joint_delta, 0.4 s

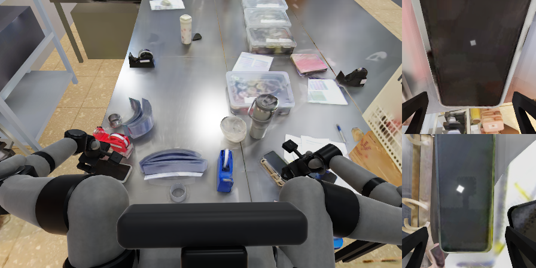R joints -11 77 -24 -109 44 44 -21, 419 -366 33, 30 17 -94, 53 -85 2, 82. L joints -44 56 -57 -72 -29 -3 -59, 455 422 32, 3 17 -99, -97 23 1, 89. Camera -82 19 851, 65 -2 -76, -1 -100 2

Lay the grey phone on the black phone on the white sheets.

R508470497529466493481459 L517483507522484490513460
